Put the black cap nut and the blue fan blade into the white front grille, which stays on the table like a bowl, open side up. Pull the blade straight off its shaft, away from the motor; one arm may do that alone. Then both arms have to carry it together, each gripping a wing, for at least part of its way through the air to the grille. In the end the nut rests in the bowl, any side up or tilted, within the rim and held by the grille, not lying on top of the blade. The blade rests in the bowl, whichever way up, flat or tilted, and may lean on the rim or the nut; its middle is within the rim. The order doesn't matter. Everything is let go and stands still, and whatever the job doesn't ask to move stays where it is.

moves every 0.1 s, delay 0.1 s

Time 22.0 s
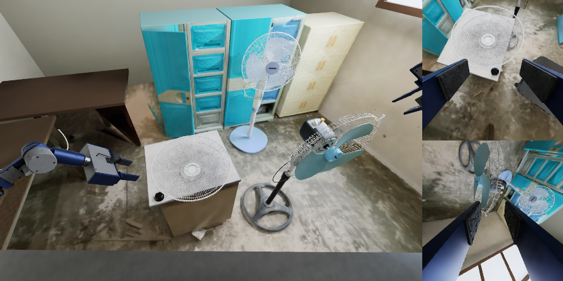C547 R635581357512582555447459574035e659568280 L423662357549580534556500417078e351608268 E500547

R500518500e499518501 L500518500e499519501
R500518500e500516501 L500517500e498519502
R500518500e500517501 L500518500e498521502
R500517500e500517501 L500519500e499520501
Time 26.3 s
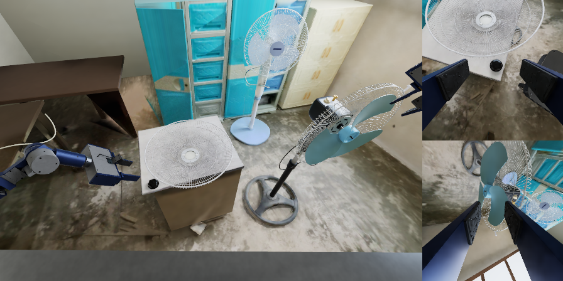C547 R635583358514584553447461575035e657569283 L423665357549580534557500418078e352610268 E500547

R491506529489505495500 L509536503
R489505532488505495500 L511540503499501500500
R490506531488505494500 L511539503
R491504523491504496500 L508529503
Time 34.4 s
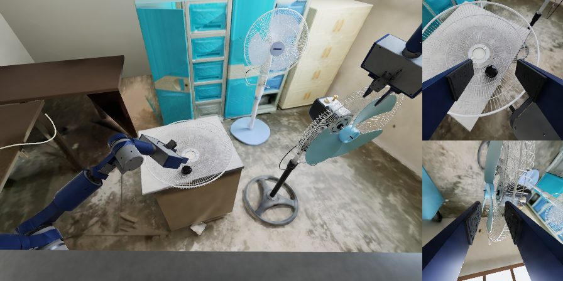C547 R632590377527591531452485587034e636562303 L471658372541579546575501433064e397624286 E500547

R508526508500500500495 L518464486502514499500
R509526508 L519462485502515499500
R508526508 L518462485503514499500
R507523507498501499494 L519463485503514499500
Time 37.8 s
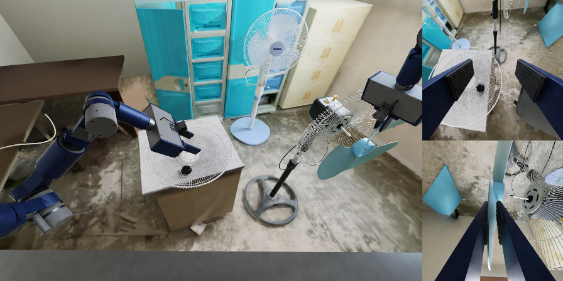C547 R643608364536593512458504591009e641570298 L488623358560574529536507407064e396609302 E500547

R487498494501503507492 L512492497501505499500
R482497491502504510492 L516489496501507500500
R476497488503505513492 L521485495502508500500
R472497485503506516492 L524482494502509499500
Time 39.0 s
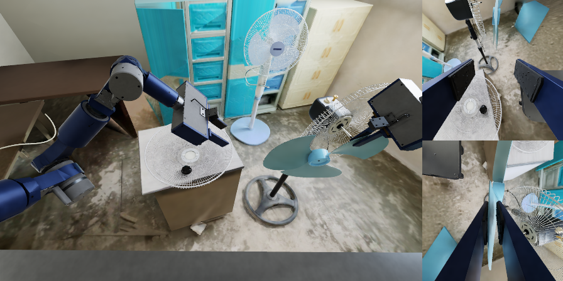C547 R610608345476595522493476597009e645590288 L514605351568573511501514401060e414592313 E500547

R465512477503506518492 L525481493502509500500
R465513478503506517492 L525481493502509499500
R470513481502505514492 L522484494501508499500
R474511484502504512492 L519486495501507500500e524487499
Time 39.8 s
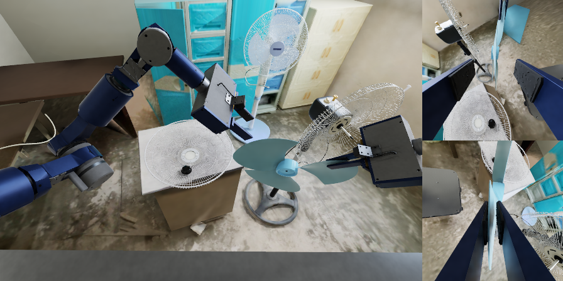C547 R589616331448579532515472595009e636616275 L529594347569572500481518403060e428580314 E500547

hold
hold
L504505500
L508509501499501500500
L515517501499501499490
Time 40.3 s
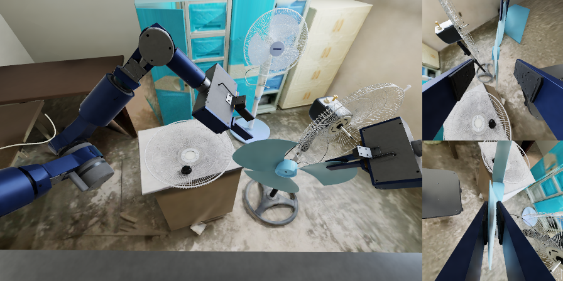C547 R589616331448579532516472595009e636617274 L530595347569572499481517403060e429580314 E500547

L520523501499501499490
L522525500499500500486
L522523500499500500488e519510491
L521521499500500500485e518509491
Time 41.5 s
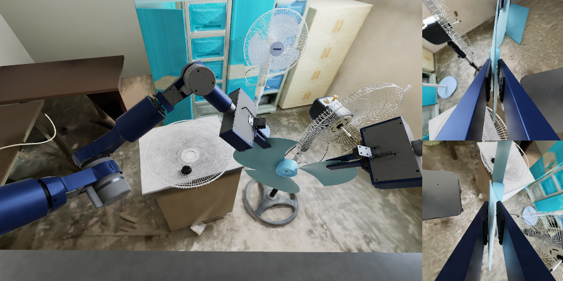C547 R589616331448579533518472595009e636617274 L546611347570572497479516404008e440585309 E500547

hold
hold
hold
hold
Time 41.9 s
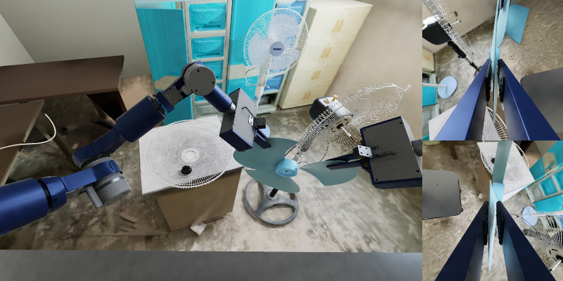C547 R589616331448579533517472594009e636617275 L546611347570572497479516404008e440585309 E500547

R496499502501500499492 L496499501501499499493
R492499504503500499492 L492498503503499499493
R484498507506499500492 L483497505506499499493
R477497510508499499492 L476495507508498499493
R469496514510499499492 L467495509510498499493
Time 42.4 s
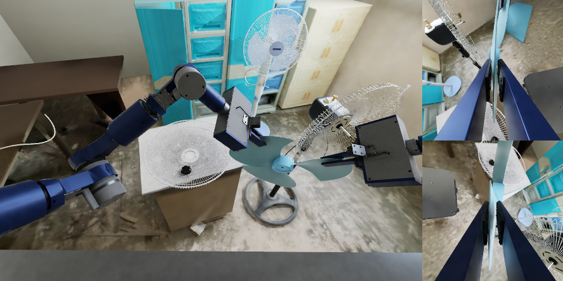C547 R584615334449577538515465593009e633618275 L541610348571571503481523405008e435589309 E500547

R463496517513498499492 L461494512513498499493
R459496519514498498492 L458494513514497498493
R459496520514498498492 L457495513515497498493
R459497520515497498492 L457496513515497498493
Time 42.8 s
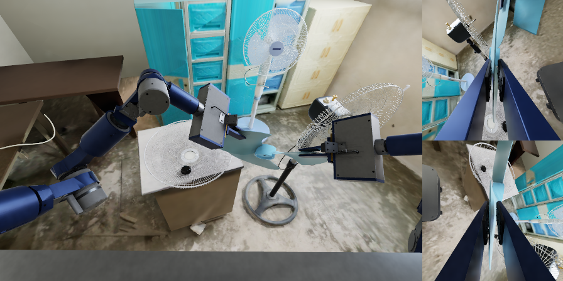C547 R569614342450570550511448585009e626622276 L525607353572567518485541410008e420598309 E500547

R458498520515497499492 L457497514515497498493
R458498521514498499492 L457498514515497498493
R458498522514498499492 L457500514514497499493
R460503520514498498492e481512489 L459504513514497499493
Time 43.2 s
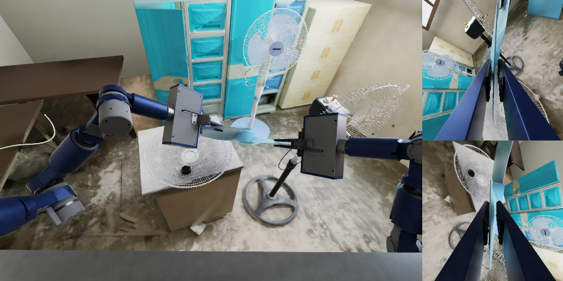C547 R552612351449559563505430571009e616627275 L507605359573558536490561421008e403607304 E500547

R462507519514498498492e483513484 L460509512514498498493
R464516516513498498492 L463518510513498498493
R466522515512498499492 L465525508512497498493
R469531512511498498492 L468534506511497497493
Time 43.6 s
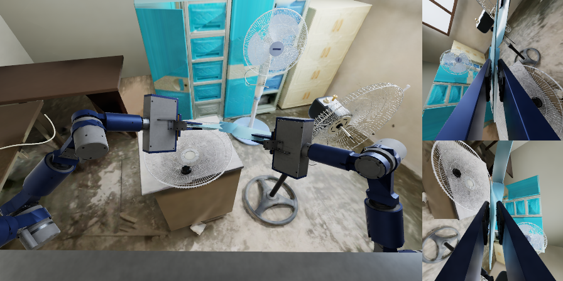C547 R536616360449547572500416555009e608632268 L490609365573547549495576435008e388616292 E500547

R471536510511498498492 L470540504511498497493
R472539508510498498492 L472544503511498498493
R473540508510498498492 L473545502511498498493
R473541508511498498492 L473546503510498497493
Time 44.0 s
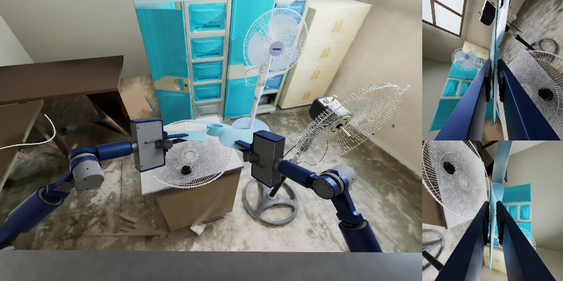C547 R524631365448536577495408539009e604637255 L478625367573535559500586449008e377626273 E500547

R473541509511498498492 L473546504510498497493
R473541509510498498492 L473545504511497497493
R473540510510497498492 L473545505511497497493
R474541510510497498492 L473545505510498497493
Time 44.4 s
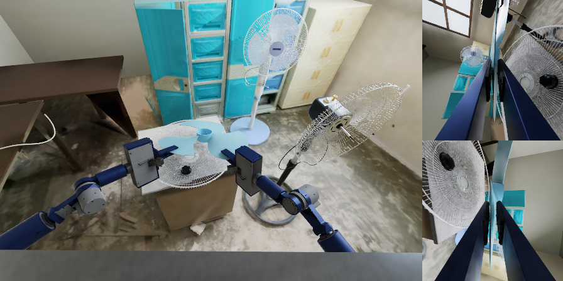C547 R513648369446525581490403524009e601638252 L466645370572522566505593464008e368627261 E500547

R474540511511498498492 L473544506510498498493
R477537510510498498492 L477542506510498498493
R480536509508498498492 L482539506509499498493
R485532507506499499492 L488533505507499499493
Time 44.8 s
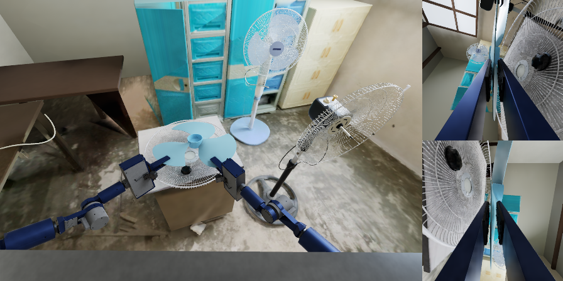C547 R503665373444515582486401509009e596636260 L456663372571509570510597477008e365624264 E500547

R489529505504499500492 L492528504505499499493e522512506
R494523502 L497523502e521511503
R497518501 L500520500
R499513500 L501512500
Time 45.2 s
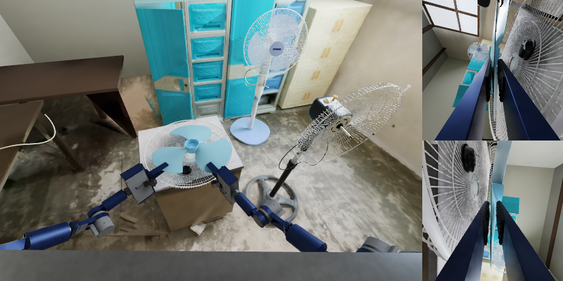C547 R500677375444512582485401504009e590634267 L453676373570505571511598482008e372627268 E500547

R499509499 L501507500
R499506500 L501505500
R499504500 L501503501
hold
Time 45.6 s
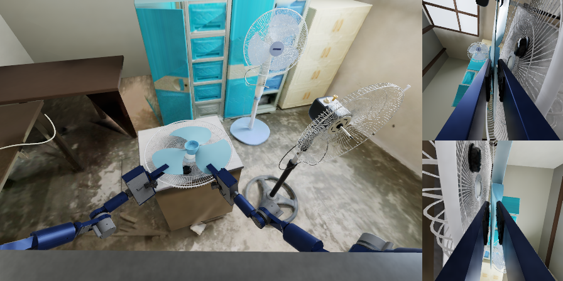C547 R499680375444511582485401504009e587633268 L452679373570505571511598483008e375628269 E500547

Le503503496
Le503503496
hold
hold
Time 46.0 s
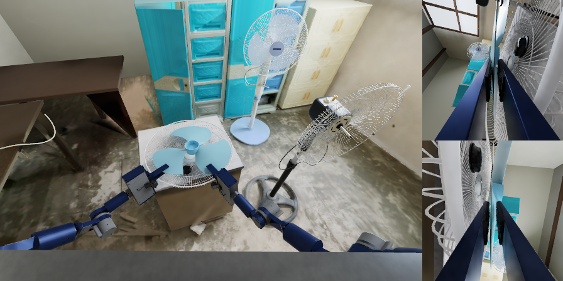C547 R500680375444511582485401504009e587633269 L453679374570505571511598483008e375628268 E500547

hold
R499499500499500500514 L500499500500500501514
R499498500499500499505 L500498500500500501505
R499500501495500496508 L500499501496500504508
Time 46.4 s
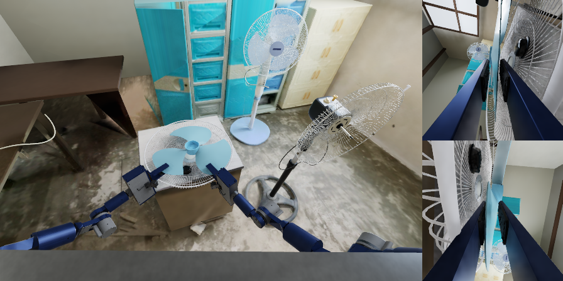C547 R499679375444512582485401504016e587633269 L453678374570505571511598483015e375628268 E500547

R499502501491500494506 L500501502492500507507
R500505500487500492511 L498504502489500511511
R501508500484500489508 L498506502487500513508
R502507498484501489507 L496507500487500513507
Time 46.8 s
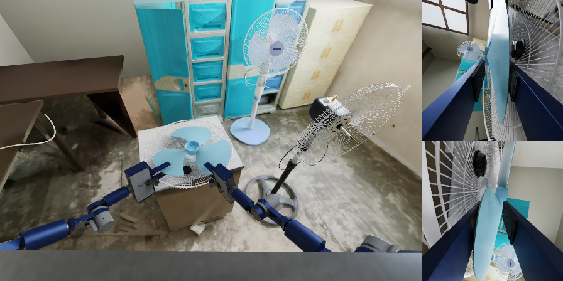C547 R497681375445529578474405518029e589633267 L454679374569522569499596471029e369626266 E500547

R503505495485501491500 L496506498488500513505
R506500490490500494500 L492501494491500509500
R508494487495500496500 L489497491495500506500
R510491484497500498500 L485494488498500503500
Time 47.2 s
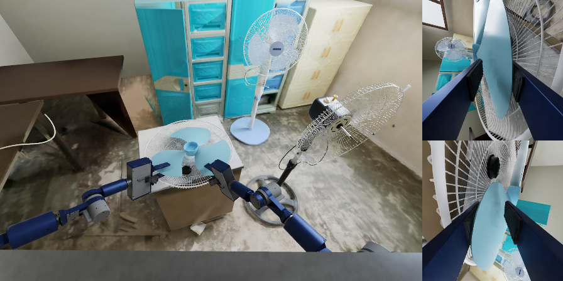C547 R499681372450549572464413534034e588635264 L452680372564542564485589457035e364622266 E500547

R513489483 L484491485
R514489482 L483491485
R513490481 L484491485
R513487481 L484488484
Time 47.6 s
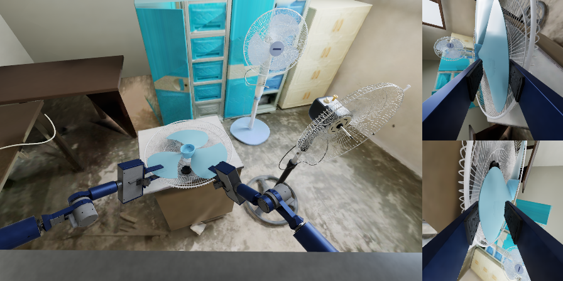C547 R504676365450550571463414535034e592637258 L446676366564544564484588456035e357619260 E500547

R513484482 L483486484
R513478483 L484481484
R512475483 L484477485
R509480487 L488482489
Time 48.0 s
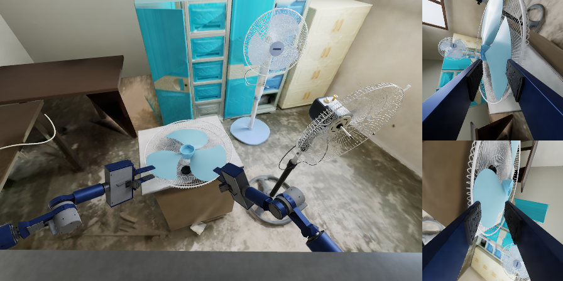C547 R509668358451550571463414535034e597638252 L440668360564543564485588456035e350615254 E500547

R506487491e510500498 L492489492
R504494496e507500500 L496495496
R502499499 L498499499
hold
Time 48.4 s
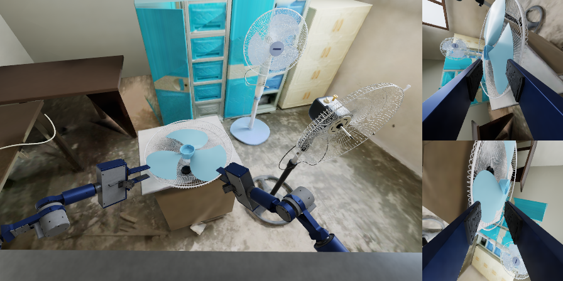C547 R511664355451551571463414536034e600638250 L437664357564543564484588456035e347611251 E500547

hold
hold
hold
hold
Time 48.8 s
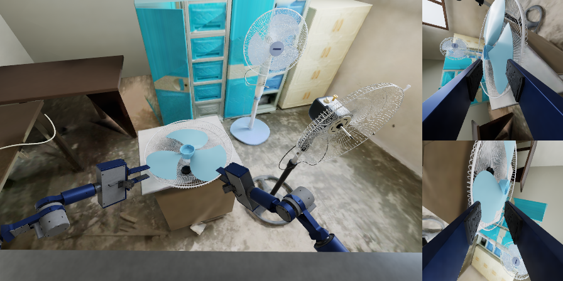C547 R511664355451551571463414536034e600638250 L437664357564543564484588456035e347611251 E500547

hold
hold
hold
hold
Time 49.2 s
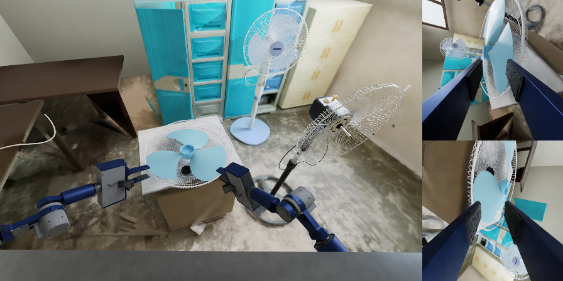C547 R511664355451551571463414536034e600638250 L437664357564543564484588456035e347611251 E500547

hold
hold
hold
hold
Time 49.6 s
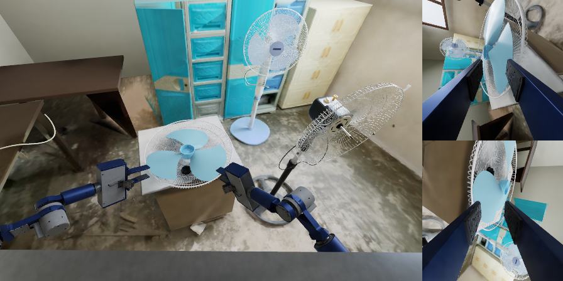C547 R511664355451551571463414536034e600638250 L437664357564543564484588456035e347611251 E500547

done
